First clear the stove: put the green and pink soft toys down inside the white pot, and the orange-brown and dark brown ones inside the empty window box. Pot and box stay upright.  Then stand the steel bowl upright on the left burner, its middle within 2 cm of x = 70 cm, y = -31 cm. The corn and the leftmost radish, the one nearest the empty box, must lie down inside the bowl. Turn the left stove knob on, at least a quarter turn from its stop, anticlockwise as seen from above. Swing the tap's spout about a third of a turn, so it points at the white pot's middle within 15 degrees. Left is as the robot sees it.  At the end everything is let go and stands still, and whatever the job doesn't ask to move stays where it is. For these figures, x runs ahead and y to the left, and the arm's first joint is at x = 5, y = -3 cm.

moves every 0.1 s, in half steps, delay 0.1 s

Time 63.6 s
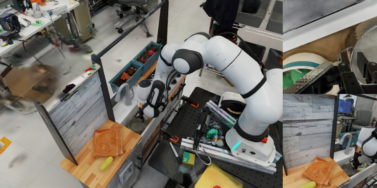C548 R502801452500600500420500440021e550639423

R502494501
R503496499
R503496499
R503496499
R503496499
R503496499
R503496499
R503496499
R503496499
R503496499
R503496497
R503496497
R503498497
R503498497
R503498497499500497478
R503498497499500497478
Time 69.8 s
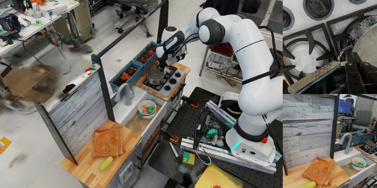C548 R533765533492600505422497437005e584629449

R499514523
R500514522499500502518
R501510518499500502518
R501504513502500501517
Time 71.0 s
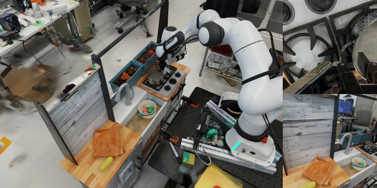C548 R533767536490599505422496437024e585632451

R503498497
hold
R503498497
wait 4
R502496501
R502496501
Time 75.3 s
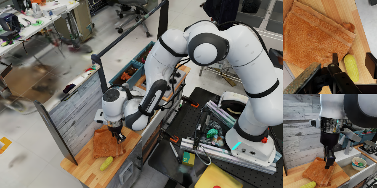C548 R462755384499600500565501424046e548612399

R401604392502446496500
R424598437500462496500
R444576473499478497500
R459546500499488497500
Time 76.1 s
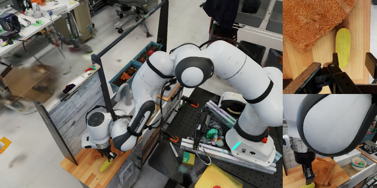C548 R452767371500600501580500440046e540628393

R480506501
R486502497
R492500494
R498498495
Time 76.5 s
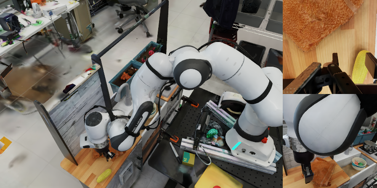C548 R450769371500600500581500441046e539630393

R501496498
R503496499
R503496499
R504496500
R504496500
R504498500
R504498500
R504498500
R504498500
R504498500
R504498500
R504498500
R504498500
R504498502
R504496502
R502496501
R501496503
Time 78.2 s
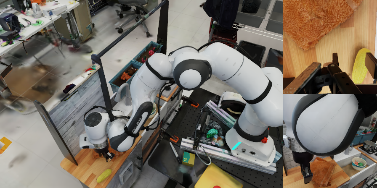C548 R450768371500600500581500441046e539630393

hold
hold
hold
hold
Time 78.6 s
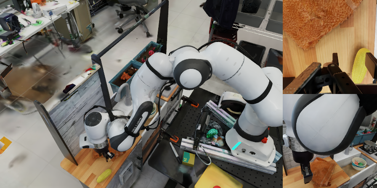C548 R450768371500600500581500441046e539629393

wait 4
R498506478490506503500
R500512459481512503500
R497518438472518506500
R496522427466520508500
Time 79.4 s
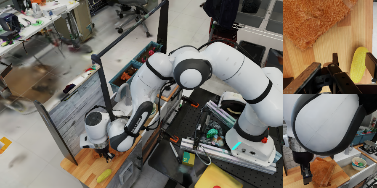C548 R451768367500600495578497438046e539630393

R493534428468520510500
R491544433470520509500
R487560447477516508500
R484570459484512507500
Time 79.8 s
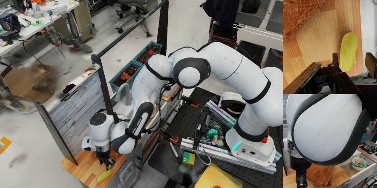C548 R452773359497599483574491433046e539633395

R479574467490508504500
R472574473491508505500
R467566476493506506500
R465558479495506507500
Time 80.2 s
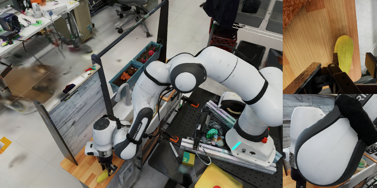C548 R453780356497598480573488432046e538639395

R467544484497504507500
R467530491498504506500
R471522492498504506500
R474516496498504506500
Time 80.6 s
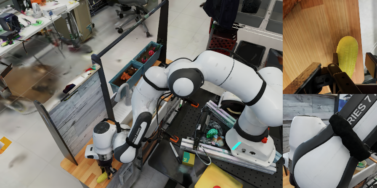C548 R452785354497598479572488432046e537644394

R476514496498504506500
R477514497498504506500
R480514496
R487512495
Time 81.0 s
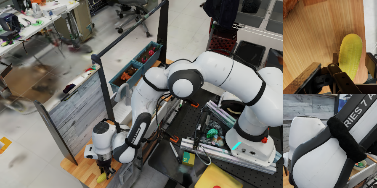C548 R450786354495598479572489431046e537646394

R492508494
R495502496
R498496499
R500494500
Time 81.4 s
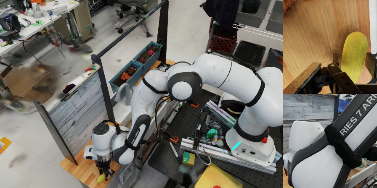C548 R449787354494597478571489431046e536648393

R502496501
R504496502
R505498504
R505498504
R505498504
R505498504
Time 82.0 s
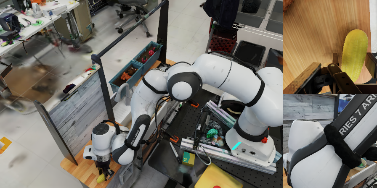C548 R449787353493597478571489430046e536648393

R505498504
R506498502
R506498502
R504498500
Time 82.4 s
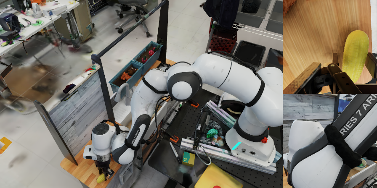C548 R449787354493597478571489430046e536648394

R505498498
R505498498
R504496500
R502496501
R502496501
R502496501
hold
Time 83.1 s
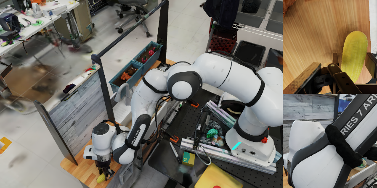C548 R449787354494597478571489431046e537648394

hold
R500500500501500498460
R499500502501500498460
R499500502501500498460
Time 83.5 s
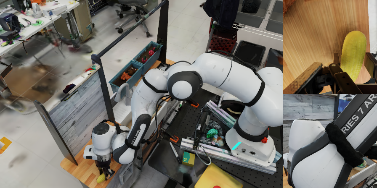C548 R449787354494597478571489431033e537647394

R499500502501500498467
R500502500501500498472
R500502500500500500472
R498502499500500500472
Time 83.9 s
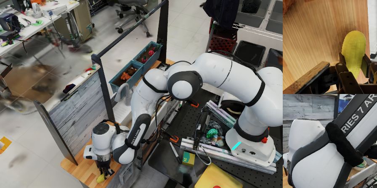C548 R449786354494597478571489431028e537645394

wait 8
R499466502
R498430504
R520392530
R545366558501502498490
R582382601503506497490
R613408631504510495490
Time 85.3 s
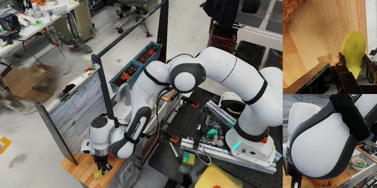C548 R449772360493598479571490430028e540635399

R633434645505512493490
R637450645504514495490
R632454641505514498490
R627454639506512500490
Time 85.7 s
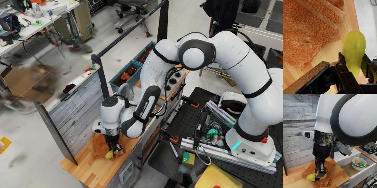C548 R465765383496598482564489424028e548620409

R621450636506510502490
R617448637506510502490
R609450640506510502490
R601452643506510502490
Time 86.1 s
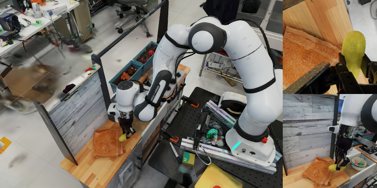C548 R481761405498599486557489419028e559610418

R588454649505510504490
R578458651505510504490
R564462654506510502490
R555464657506510502490
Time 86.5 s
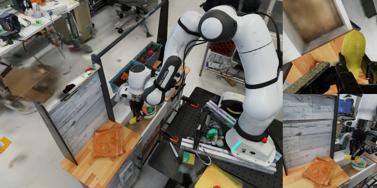C548 R493756430497599489551492414028e569604425

R544468656504510500490
R531470662504510500490
R523474665504510500490
R520478666504510500490
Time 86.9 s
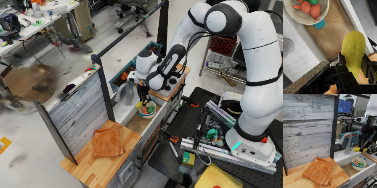C548 R501753452498600493545494411028e576603429

R525484666502512501490
R527492665502512501490
R534502665502510501490
R538508665502510501490
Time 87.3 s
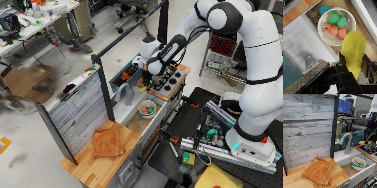C548 R508748481500600497537497407028e581605435

R543512663501510503490
R545514663501512503490
R547518660501510503490
R545522655501510503490
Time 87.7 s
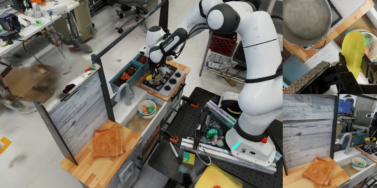C548 R519747506502600500530499405028e584610441

R529548620493506506490
R512574587487502510490
R495600548481498514490
R482616523478496517490
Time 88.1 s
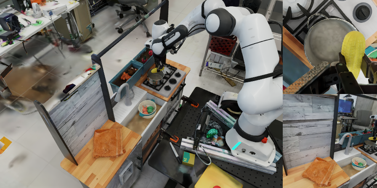C548 R526752520502600498526497404028e586618446

R474614511480496518490
R473604508482498517490
R475588509490498513490
R478576511493498512490
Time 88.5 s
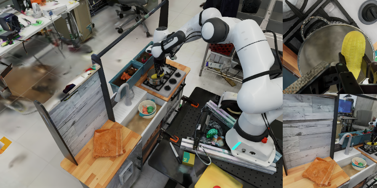C548 R525768521498599489527490404027e587633452

R478550511495498511490
R481530509498498510490
R481514509499498508490
R484508508499498508490
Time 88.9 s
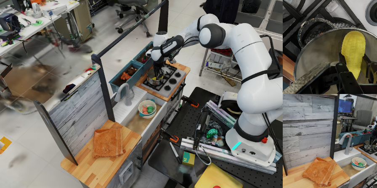C548 R525774521497599488527489404027e586639453

R484506507499498508514
R486508503497498507513
R488510502498498506513
R493508501498498504506
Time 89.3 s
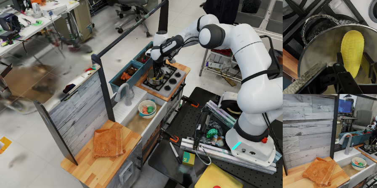C548 R523774522495599487528489404041e586640453

R497506501
hold
hold
hold
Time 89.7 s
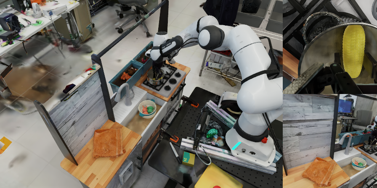C548 R523775522494599487528489405041e586642453

hold
R503498499
R503498497
R503498497
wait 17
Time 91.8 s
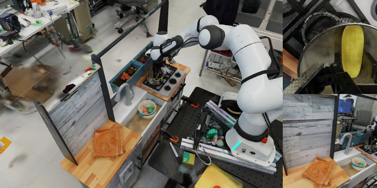C548 R523775522494599487528489405041e586641453

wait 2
R500470504
R501440507
R502400512502506501500
R504372512501512503500
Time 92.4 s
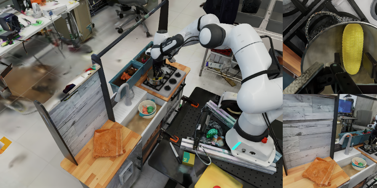C548 R523769524493599488528490405041e587636452

R501362518504536506505
R502362522506560511505
R496370526510576513509
R491378533511584515500
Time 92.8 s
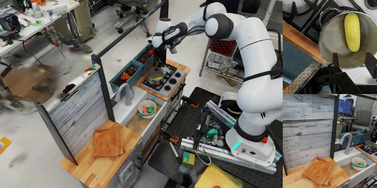C548 R522748529486599494507494400046e590624450

R472396542513586516508
R454410555513588516500
R430442566515588515508
R408468572515588515500
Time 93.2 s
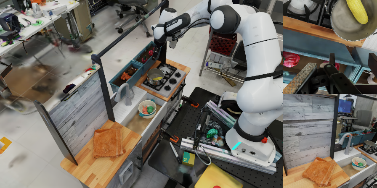C548 R517733536478597507464499407055e589615446

R423492555511562511500
R445502540508536508500
R467510532505518504500
R483512532505512504500
